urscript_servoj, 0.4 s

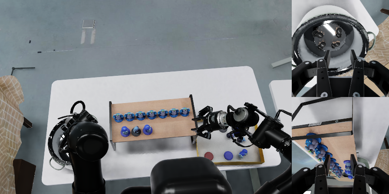R joints 95 -50 -17 91 67 -19 -40, 385 -138 230, 16 55 -82, -98 14 -10, 42. L joints -130 7 100 -98 138 25 -18, 304 384 200, -1 29 -96, -76 63 19, 44. Camera 10 48 1278, 44 3 -90, 1 -100 -2
servoj([1.6554, -0.8738, -0.3007, 1.5915, 1.1613, -0.3317, -0.6961]) # right
rq_move(132) # right
servoj([-2.2623, 0.1158, 1.7428, -1.7162, 2.4109, 0.4444, -0.3079]) # left
rq_move(125) # left

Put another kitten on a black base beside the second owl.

servoj([1.7128, -0.8699, -0.4786, 1.4930, 1.0675, -0.2024, -0.7755]) # right
rq_move(118) # right
rq_move(124) # left
